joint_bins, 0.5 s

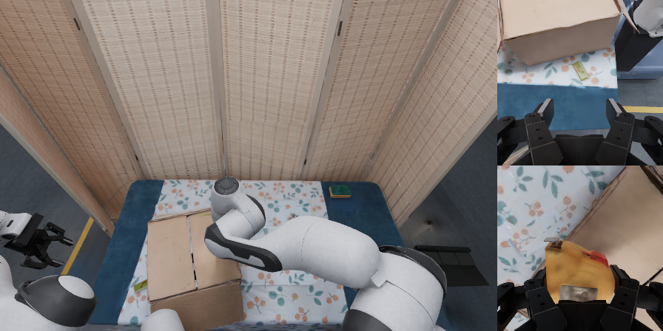R joints 17 2 29 -124 0 132 123, 397 154 259, 6 9 -99, -84 54 -1, 63. L joints 115 19 -59 -100 -1 86 97, 283 665 323, 1 -50 -86, -100 -3 0, 60. Camera -50 63 1132, 68 0 -74, 2 -100 1

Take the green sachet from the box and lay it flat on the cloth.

171 174 134 179 94 114 191 150 128 128 128 128 128 128 128 179
